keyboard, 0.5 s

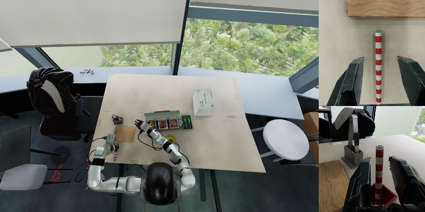R -167 934 317, -83 3 56, 56 -11 82, 23. L -318 1001 162, 3 96 28, 100 -1 -7, 40. Camera 1050, -1 90 43, 100 1 0

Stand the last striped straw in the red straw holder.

R> d17 r13 s10 L> d1 f13 w5
